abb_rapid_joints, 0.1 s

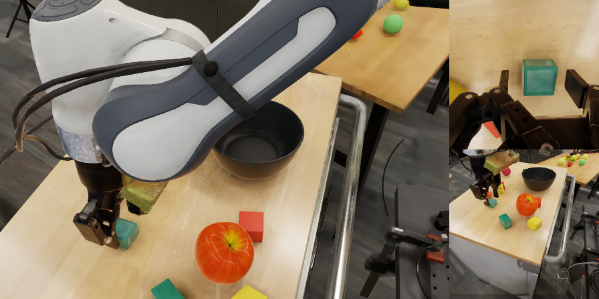R joints 1 26 10 -104 -5 130 19, 639 118 29, 0 0 -100, 10 99 0, 61. Camera 389 438 549, 20 -69 -69, -96 -28 0
MoveAbsJ [1.5,25.9,9.7,-103.6,-5.3,130.4,19.0], vmax, fine, tool0;
g_MoveTo 60.5;

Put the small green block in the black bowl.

MoveAbsJ [1.4,24.8,9.7,-104.8,-5.4,130.6,19.1], vmax, fine, tool0;
g_MoveTo 56.2;
